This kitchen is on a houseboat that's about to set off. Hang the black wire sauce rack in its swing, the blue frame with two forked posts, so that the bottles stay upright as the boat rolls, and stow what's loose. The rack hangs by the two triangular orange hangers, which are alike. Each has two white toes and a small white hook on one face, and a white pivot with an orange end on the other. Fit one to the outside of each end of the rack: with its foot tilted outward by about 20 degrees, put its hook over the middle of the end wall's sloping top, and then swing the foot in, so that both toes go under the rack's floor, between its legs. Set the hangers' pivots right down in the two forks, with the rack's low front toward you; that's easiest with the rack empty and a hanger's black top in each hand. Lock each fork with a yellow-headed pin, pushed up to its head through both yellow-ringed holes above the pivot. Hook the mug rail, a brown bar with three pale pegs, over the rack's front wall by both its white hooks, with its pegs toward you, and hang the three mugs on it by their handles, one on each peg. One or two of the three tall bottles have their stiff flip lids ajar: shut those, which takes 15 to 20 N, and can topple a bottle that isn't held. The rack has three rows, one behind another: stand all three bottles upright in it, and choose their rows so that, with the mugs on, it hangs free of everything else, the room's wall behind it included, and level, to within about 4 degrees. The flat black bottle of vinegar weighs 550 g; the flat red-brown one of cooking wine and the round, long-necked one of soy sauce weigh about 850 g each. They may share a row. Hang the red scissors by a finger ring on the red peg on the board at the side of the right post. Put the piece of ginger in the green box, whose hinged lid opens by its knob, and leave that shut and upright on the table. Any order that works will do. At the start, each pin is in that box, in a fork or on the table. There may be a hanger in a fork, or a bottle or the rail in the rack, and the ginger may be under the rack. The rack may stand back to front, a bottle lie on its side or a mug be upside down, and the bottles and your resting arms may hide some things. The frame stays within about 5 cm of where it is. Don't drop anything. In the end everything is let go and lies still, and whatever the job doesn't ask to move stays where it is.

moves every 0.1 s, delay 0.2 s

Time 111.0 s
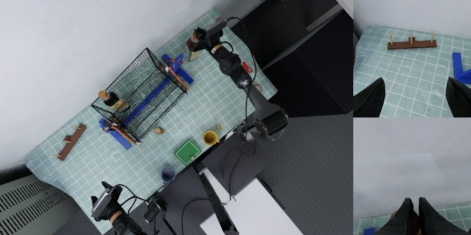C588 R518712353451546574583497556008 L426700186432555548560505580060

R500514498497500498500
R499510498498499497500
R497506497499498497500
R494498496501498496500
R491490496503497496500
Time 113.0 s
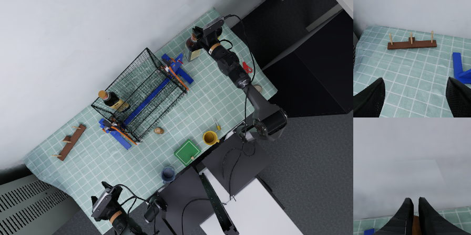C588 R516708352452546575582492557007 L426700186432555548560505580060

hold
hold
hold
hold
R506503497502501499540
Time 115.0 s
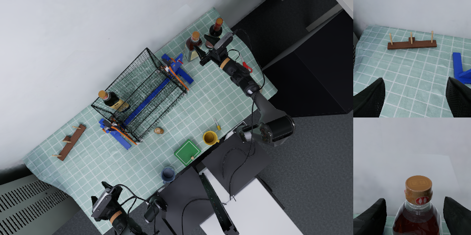C588 R522715342433526569570492571059 L426700186432555548560505580060

R503504504
R502503503
R502503502
R502502502
R502501501
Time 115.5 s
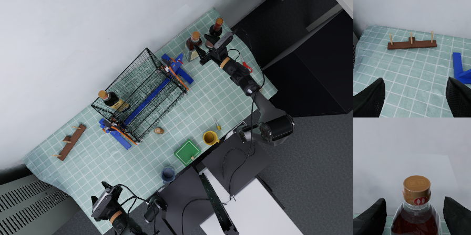C588 R522715343433526569570492571059 L426700186432555548560505580060

hold
hold
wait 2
R495499504
R491499509500499501500
R486501514
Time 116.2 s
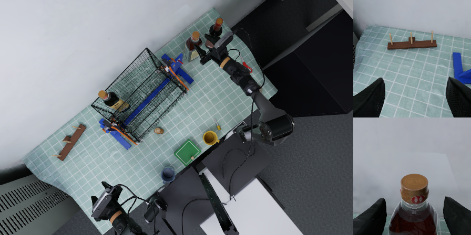C588 R522716343434527570571492570059 L426700186432555548560505580060

R483503515
R483503513
R484503511
R489502506
R493501502
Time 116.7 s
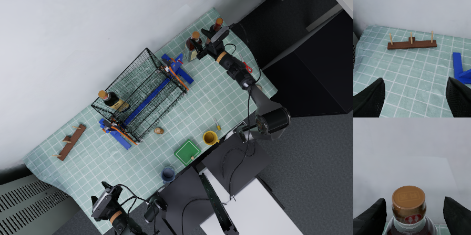C588 R518717349434527570571493570059 L426700186432555548560505580060

R495500499501499500460
R496500498501499500460
R496500498501499500460
R497500499500500500466
R498500499500500501466
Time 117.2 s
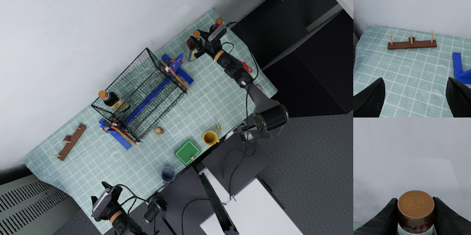C588 R516717350433527570570492571034 L426700186432555548560505580060

R499500500500500501466
hold
hold
hold
hold
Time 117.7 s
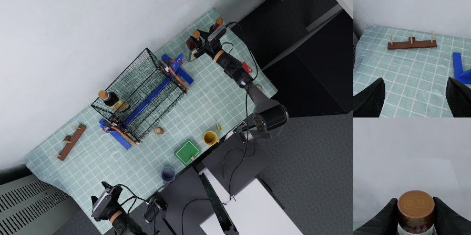C588 R516717351434526570571492570034 L426700186432555548560505580060

R499500499
R499499499
R497488498499498500490
R494476496498497500490
R496461497
R500445498
R503438498503501503490
R504431497507502505490
R502432497510501506490
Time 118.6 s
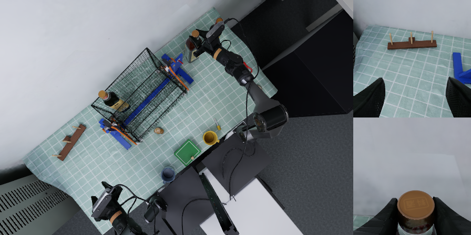C588 R516717351434536566569494572034 L426700186432555548560505580060

R501438496511501506490
R501445496510500506490
R502450496510501505490
R502451497510501505490
R501450497510501505490
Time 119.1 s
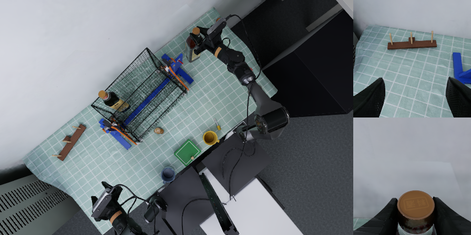C588 R516712351435537566570495571034 L426700186432555548560505580060

R502455497509500505490
R501469497506500504490
R500487498502500502490
hold
R499506500
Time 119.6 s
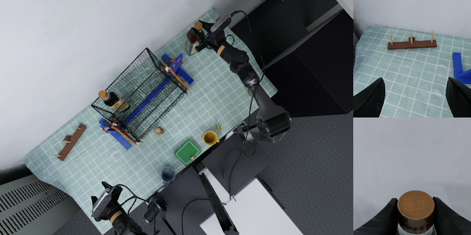C588 R516698351434527570571491570034 L426700186432555548560505580060

R500505501
R500505501
R499505500
R499504500
R500503500
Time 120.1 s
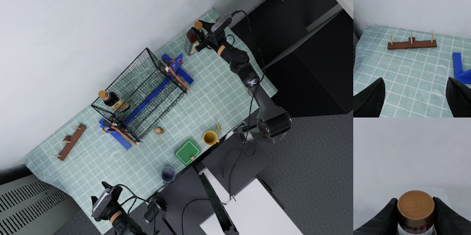C588 R516699351434527570571492570034 L426700186432555548560505580060

hold
hold
hold
hold
hold
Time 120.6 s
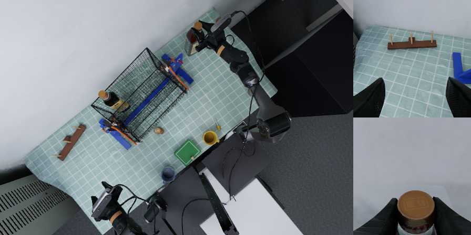C588 R516699351434528570571492570034 L426700186432555548560505580060

R498483496504501502490
R496468492508503503490
R496445482512506505490
R497425473515509507490
R501419461513510508490
R503420451510509507490
R504437444504504504490
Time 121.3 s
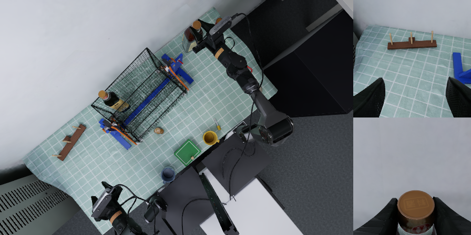C588 R514687346438518576576488564034 L426700186432555548560505580060

R502461456
R500471450497496498490
R495480439494490496490
R492481426494484494490
R480479427496479496490
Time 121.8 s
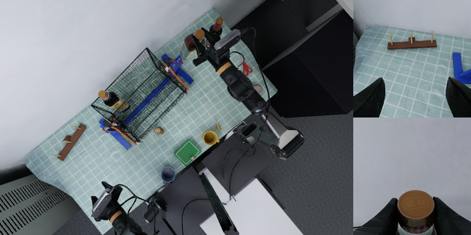C588 R514669327442517579579491560034 L426700186432555548560505580060

R470478435498478498490
R450481456501483499490
R435485473503488500490
R424490482504493502490
R420494483505495503490
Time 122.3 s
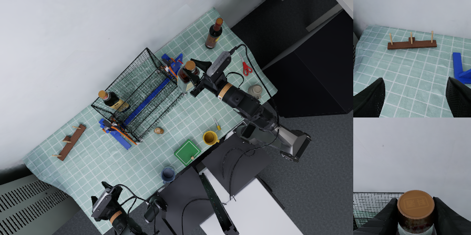C588 R504666299427533560562494579034 L426700186432555548560505580060

R422495476506495504490
R426494470506495505490
R436493472507495506490
R445492478507496507490
R461492494507498506490
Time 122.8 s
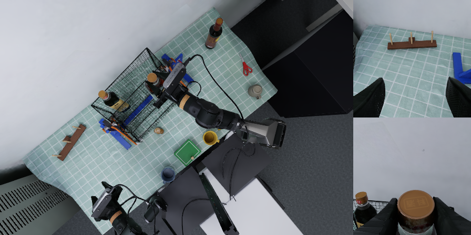C588 R473669289423533554556494583034 L426700186432555548560505580060

R472490506507498505490
R485487510507499504490
R492484509508499503490
R497483505507498504490
R498482502507498504490
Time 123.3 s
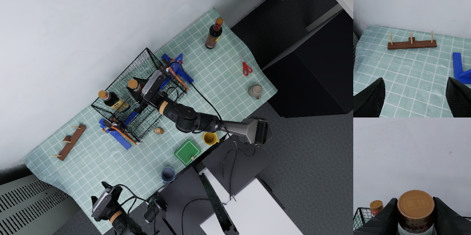C588 R459673287422531554555495583034 L426700186432555548560505580060

R498486501506498504490
R497490501505498503490
R495498502504498502490
R494506503504498501490
R492515505502498499490
R491521506501498498490
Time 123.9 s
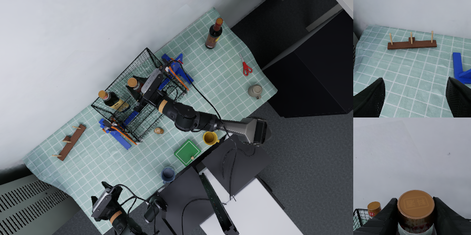C588 R458675288422532553555495583034 L426700186432555548560505580060

R491518507501498498490
R491514507500497498490
R493504504502497500490
R495495502504497502490
R497488501505498503490
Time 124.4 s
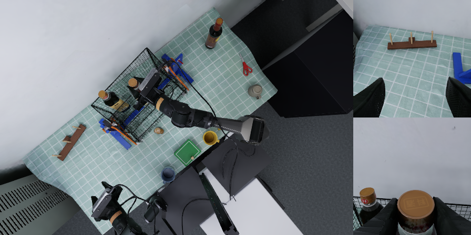C588 R456685290424540552555496583035 L426700186432555548560505580060

R497486501505498504490
R498486501505498503490
R498486501505498504490
R498487501505498503490
R499489501504498503490
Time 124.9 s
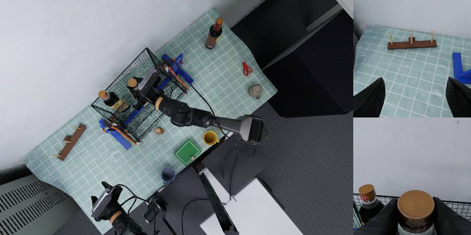C588 R456687290424540551554496584034 L426700186432555548560505580060

R499490501504499502490
R500492501503499502490
R501495501
R501497501
R502498501
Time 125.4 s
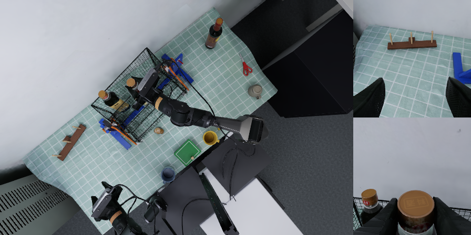C588 R455685290422537551553495585034 L426700186432555548560505580060

R502500501
hold
R501502500
R500503500
R500504499
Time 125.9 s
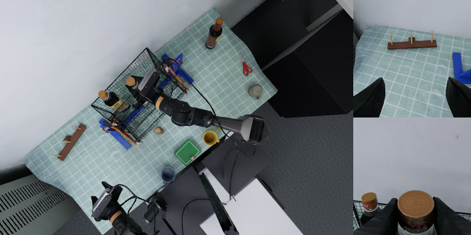C588 R455683290421535551553495585034 L426700186432555548560505580060

R498510501498500497490
R497516502497500496490
R496529503496501495490
R495543503494501495490
R496548499494501495490
R497546496495500496490
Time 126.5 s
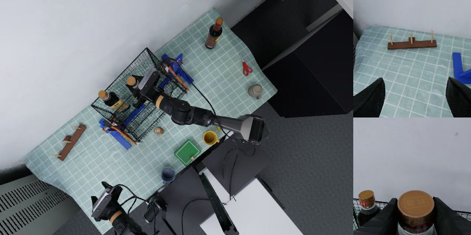C588 R456686291422537551553494585034 L426700186432555548560505580060

R498533496497500498490
R498520495
R499514496
R500513496
R501516496
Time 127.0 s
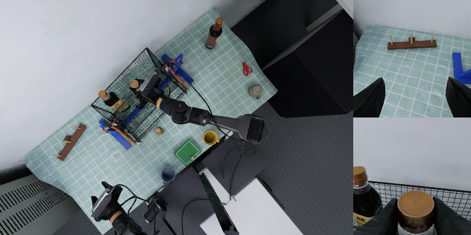C588 R456699291424541550552494585034 L426700186432555548560505580060

R502517497
R502517498
R502517498498502499490
R503514499498502499490
R502515499498502498490
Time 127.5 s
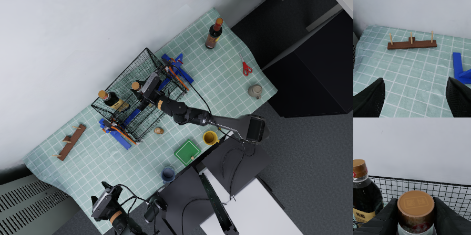C588 R456703290422540549551495586034 L426700186432555548560505580060

R501515499498503497490
R501515500497503497490
R501515500497503497490
R501515500497503497490
R501515500497503497490
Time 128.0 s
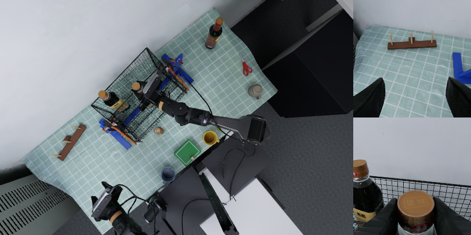C588 R456703290422539549551495586034 L426700186432555548560505580060

R501515500497503497490
R501514501497503497490
R501513500498503497490
R501514500498502497490
R501516500498502497490
R500517501498502498490
R500518501498501498490
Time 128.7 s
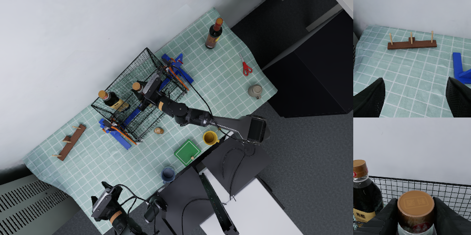C588 R456703290422539550552495585035 L426700186432555548560505580060

R500518500498501497490
R500518500497501497490
R500518500497501497490
R500518500497501497490
R500518500497501497490
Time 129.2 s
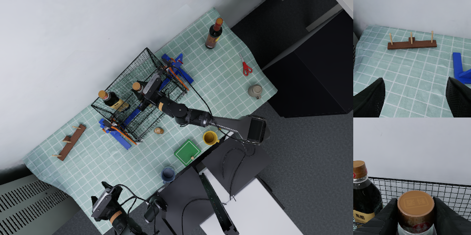C588 R456703290422538550553495585035 L426700186432555548560505580060

R500518500497501497490
R500517500498501497490
R500516500498501497490
R500516500498500497490
R500515500498500497490
R500514500498500497490
R500516500498501496540
R500519501498501496540
R500516501498501496536
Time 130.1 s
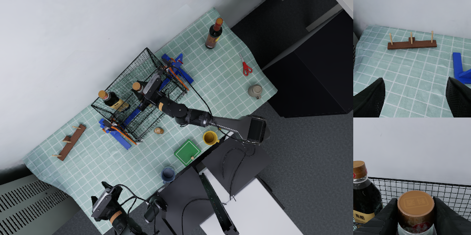C588 R456704290422538550553496585039 L426700186432555548560505580060

R501502505502500497517
R502491506504500498500
R502489507506500499500
R505484505506500499500
R509480503506500499500
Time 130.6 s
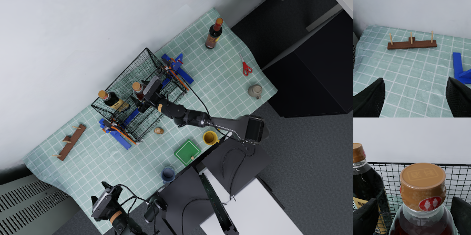C588 R456711288424544548553501585075 L426700186432555548560505580060

R517474498506500499500
R525468494506500499500
R531463491506501499500
R534460490506501499500
R537465500506503498490
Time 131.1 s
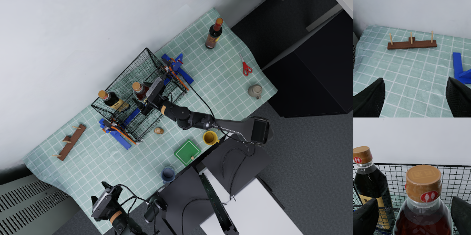C588 R460706284424544547553501585075 L426700186432555548560505580060

R539471510505506497490
R542488533504512496494
R544501551503517495500
R548510564503521494500
R552512569503523494500
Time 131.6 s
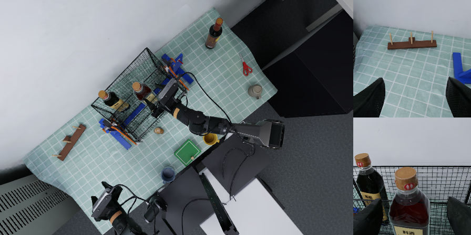C588 R473697285428545552559501581066 L426700186432555548560505580060

R556510568503523495500
R559508565503523495500
R563508561503523495500
R566508558504523495500
R569507554504523495500
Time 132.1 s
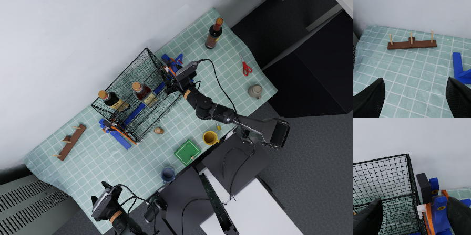C588 R494707311451551571582500557066 L426700186432555548560505580060

R572506551504524495500
R575505546503524495500
R577505542503524494500
R578505536503523494500
R578504532504522494500
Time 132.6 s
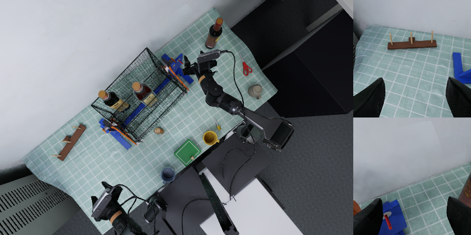C588 R517714329475553581595499531066 L426700186432555548560505580060

R564500523504518495500
R550496517504514495500
R531492511504507495500
R519490508504503495500
R512489506503501495500
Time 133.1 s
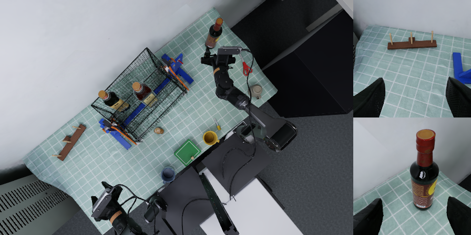C588 R540719338497554584600498506066 L426700186432555548560505580060

R510488505503501495500
R509488505503501495500
R509488505503500495500
R508489504503500496500
R505491503503500497500
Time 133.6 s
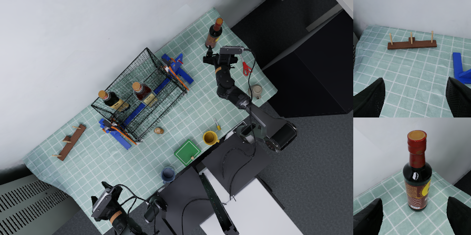C588 R542719339499554584600496504066 L426700186432555548560505580060

R502494502
R501497501
hold
hold
hold
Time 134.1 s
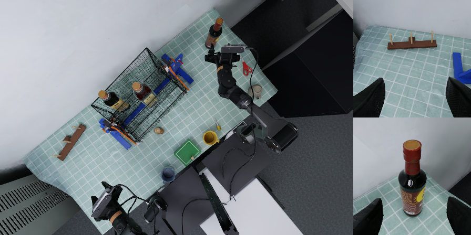C588 R544716340501552586600493504066 L426700186432555548560505580060

R499500514502504500494
R498499528504508500494
R498501549508513500500
R498504562511516499500
R501508557509512500500
R503511547506508500500
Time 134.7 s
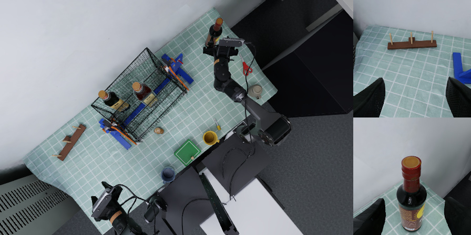C588 R543715354511544589599491492061 L426700186432555548560505580060

R505512534503504500500
R503512526
R501511518
R499509514
R497507508
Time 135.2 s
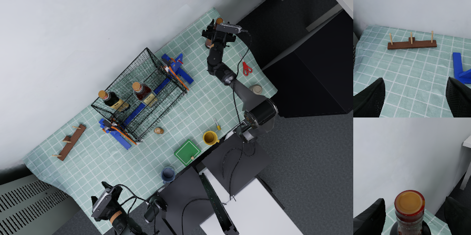C588 R545718368518539590598491484061 L426700186432555548560505580060

R496506505
R496506502499499501460
R497506502499499501460
R497506501499499501460
R497506501499499501470
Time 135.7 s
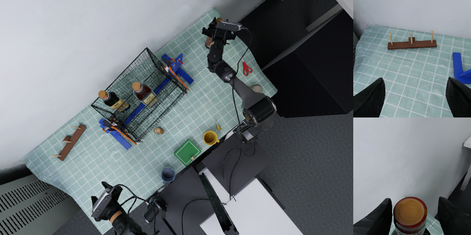C588 R545719370518539590598491484039 L426700186432555548560505580060

R498506501499499501470
R498506501499499501470
R498506501
R499505500
R499505500
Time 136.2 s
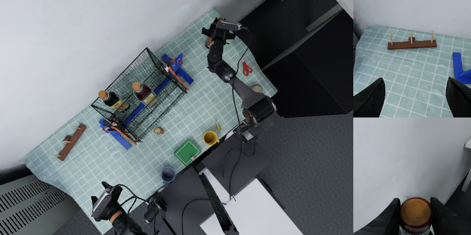C588 R545719371517538591598491485030 L426700186432555548560505580060

R500505500
R500503500
R500502500
R501489500
R501477501499501500490
R501462500
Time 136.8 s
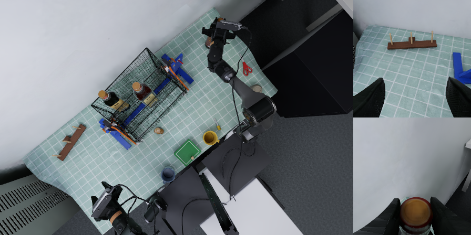C588 R545719371517538591598491485030 L426700186432555548560505580060

R500448498
R501441496503500500490
R503435494506500500490
R504437495508500500490
R505440496510500499490
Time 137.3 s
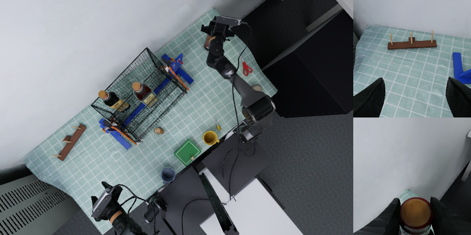C588 R544719371517548586599491485030 L426700186432555548560505580060

R505443496511499499490
R504445496511499499490
R504445496511499499490
R504445496511499500490
R503450496510499500490
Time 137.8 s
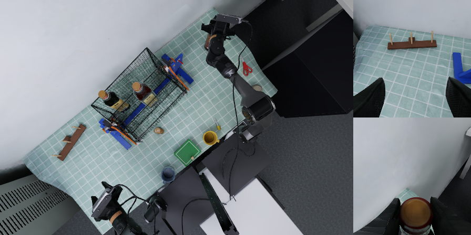C588 R544716371518549585598490485030 L426700186432555548560505580060

R502462497508499500490
R501479498505499499490
R500496500
R498504501
R498506501
